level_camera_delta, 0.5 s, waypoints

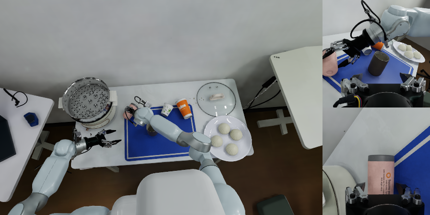R -239 1274 553, -46 79 40, 67 61 -42, 74. L -273 1138 348, 84 40 36, 51 -39 -77, 89. Camera 1313, -1 91 42, 100 1 0

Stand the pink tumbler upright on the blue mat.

R499499490499500500474 L503497504500500500501
